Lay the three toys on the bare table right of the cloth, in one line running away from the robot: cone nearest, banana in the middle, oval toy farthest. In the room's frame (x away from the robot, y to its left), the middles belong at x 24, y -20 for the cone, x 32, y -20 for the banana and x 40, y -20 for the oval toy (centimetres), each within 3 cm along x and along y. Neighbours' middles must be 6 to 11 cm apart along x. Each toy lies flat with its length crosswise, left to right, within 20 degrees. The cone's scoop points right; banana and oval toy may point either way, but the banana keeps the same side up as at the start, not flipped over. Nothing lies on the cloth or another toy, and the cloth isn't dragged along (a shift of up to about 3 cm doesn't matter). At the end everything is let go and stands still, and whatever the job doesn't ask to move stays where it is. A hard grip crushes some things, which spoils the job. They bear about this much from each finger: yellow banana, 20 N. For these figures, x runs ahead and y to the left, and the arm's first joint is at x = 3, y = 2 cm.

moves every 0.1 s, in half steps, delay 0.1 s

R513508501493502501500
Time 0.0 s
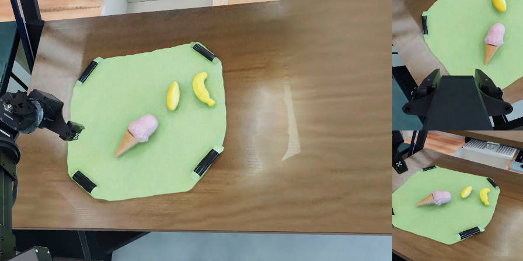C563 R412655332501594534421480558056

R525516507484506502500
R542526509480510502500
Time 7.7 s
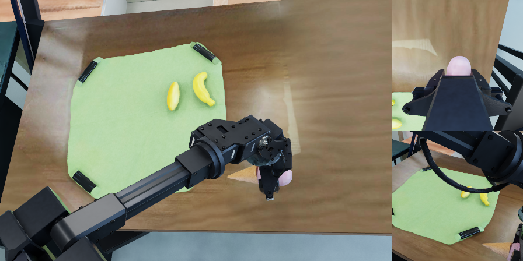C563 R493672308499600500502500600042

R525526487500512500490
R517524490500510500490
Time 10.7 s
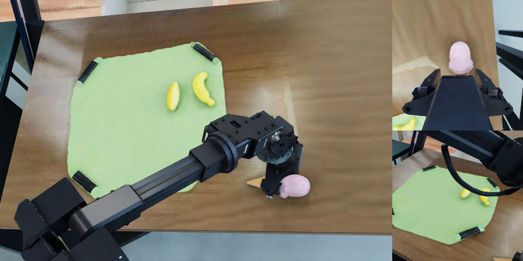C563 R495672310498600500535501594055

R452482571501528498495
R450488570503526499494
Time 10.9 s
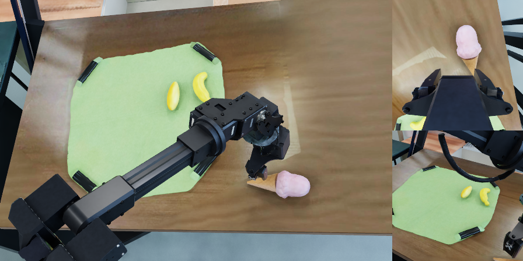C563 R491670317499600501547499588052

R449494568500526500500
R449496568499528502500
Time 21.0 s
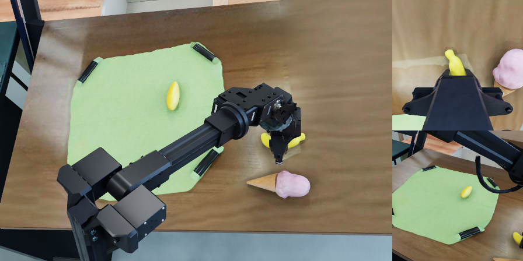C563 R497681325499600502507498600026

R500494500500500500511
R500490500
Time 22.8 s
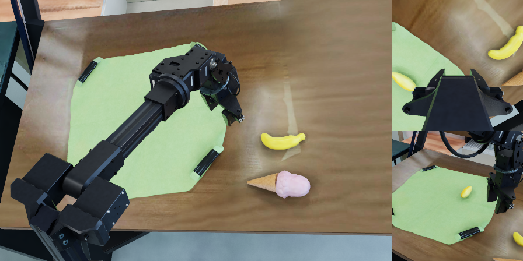C563 R474671338499600499433500574040

R446492536502462501500
R445492537502460501500
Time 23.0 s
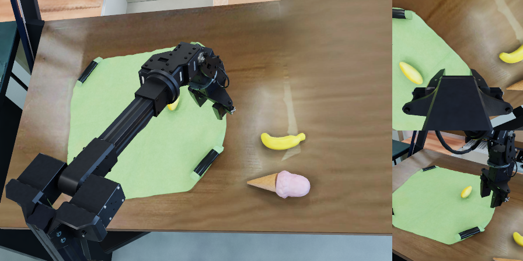C563 R470670340499600500423500564040

R443492537502460501500
R443498532499460502500
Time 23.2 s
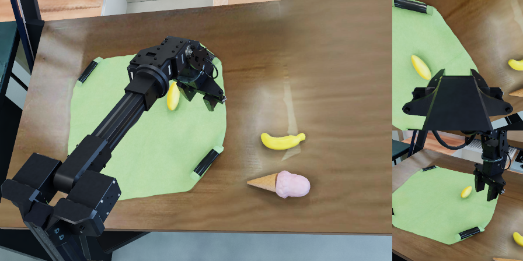C563 R467669343500600501417499556040

R463498521499476502500
R465496520499480502500
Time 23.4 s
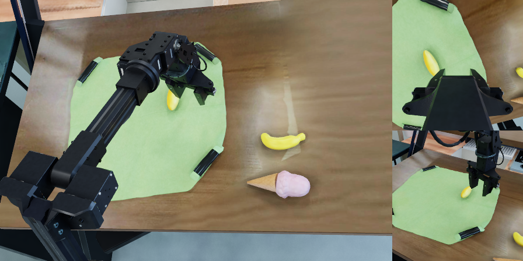C563 R462669346500600501409500542040

R465496522499476502500
R463496521499476502500
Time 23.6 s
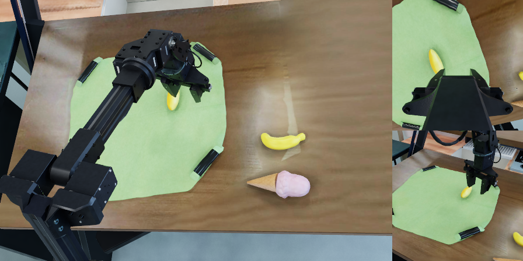C563 R461669347500600500408500538040

R472498514499484502500
R477496512501488503500
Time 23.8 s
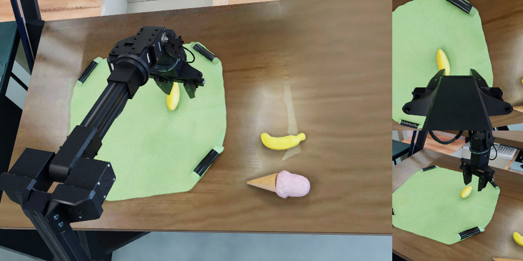C563 R457669349500600500404500529040

R477496512501488503500
R477494514499486502500
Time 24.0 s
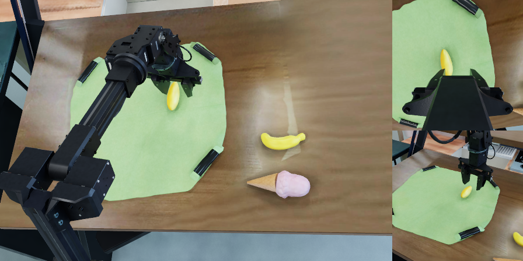C563 R456669350500600501403500525040

R477496512499486502500
R478496510499488502500
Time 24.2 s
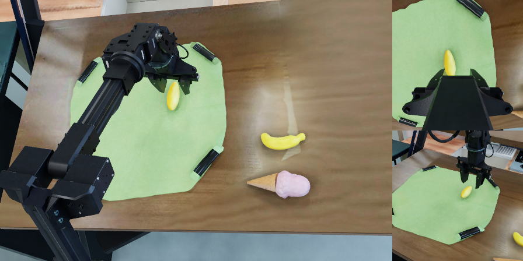C563 R455669351500600500402500521040

R477496512499488502500
R480496511502490501500
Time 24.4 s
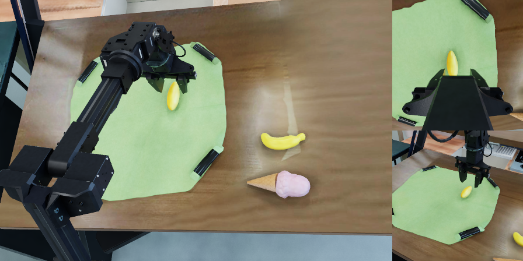C563 R454669351500600500402500518040

R484498506
R490496504
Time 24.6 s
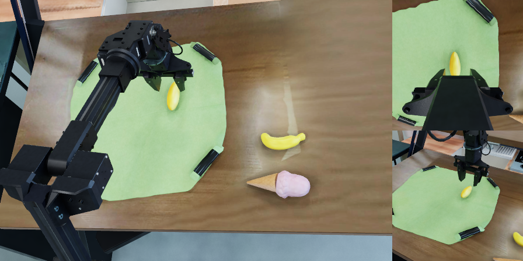C563 R453669352500600500401500515040

R490496502
R490496502
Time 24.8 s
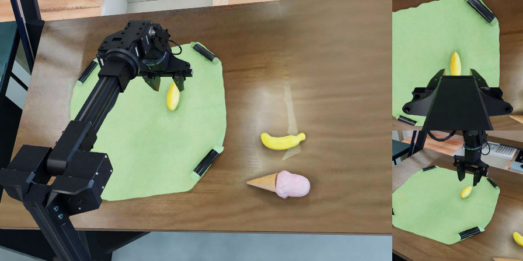C563 R452669352500600500401500514040

R492496503
R494496504
R497498503
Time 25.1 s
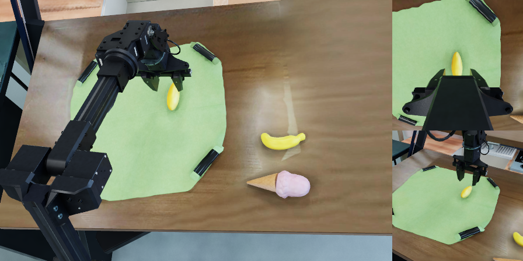C563 R452669353499600500401499514040

hold
hold
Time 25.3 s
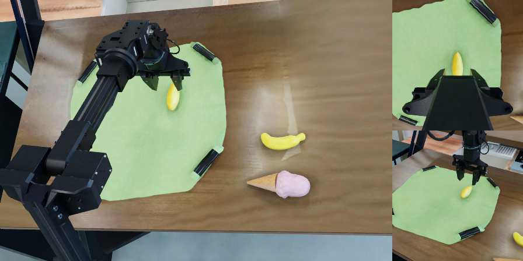C563 R451669353499600501401499514040

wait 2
R503524499
R506548496
R504558495
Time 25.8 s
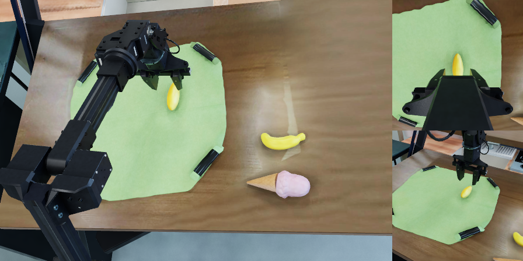C563 R452670354500600502401499513040

R503558493
R502542494497502501494
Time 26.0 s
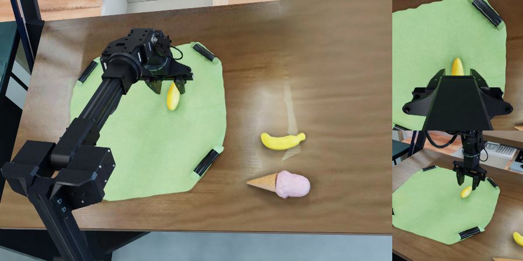C563 R452675354500600502401499513040

R502528494497502501494
R504516495497502501487
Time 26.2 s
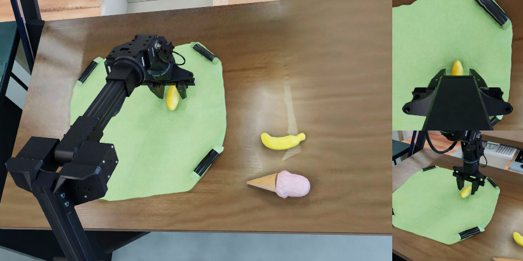C563 R452679354499600501401499513036

R504508495498502499487
R502506494500500500487
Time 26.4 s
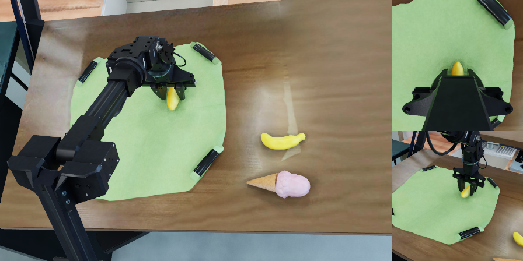C563 R451680354499600501401499513027

R504504495500500500487
R503504497500502500488
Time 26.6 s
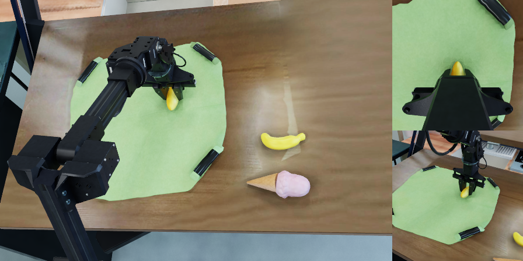C563 R451680354499600501401499513022

R503504497500502500488
R503502497500500500494
